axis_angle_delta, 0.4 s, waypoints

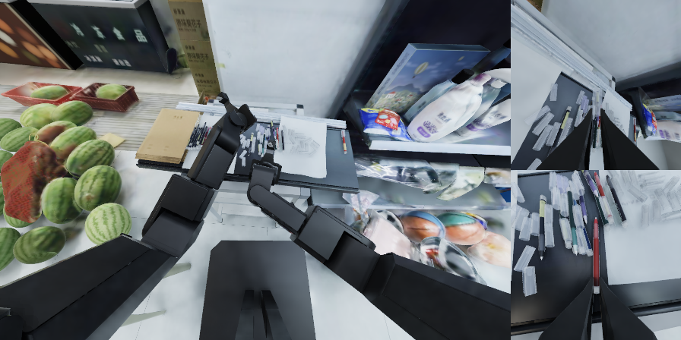R 520 -22 4, 61 -14 -78, -24 -97 -1, 8. L 680 46 113, 79 -37 -50, 11 -72 69, 11. Base. Camera 219 26 531, 48 0 -88, 1 -100 1

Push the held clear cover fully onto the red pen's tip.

right position: -1.4 0.2 0.2; rotation: -0.06 0.99 -0.16 2.9; gripper: 0.3
left position: 0.0 0.0 0.0; rotation: 0.91 -0.23 0.34 0.1; gripper: 0.7
base: 0.0 0.0 0.0
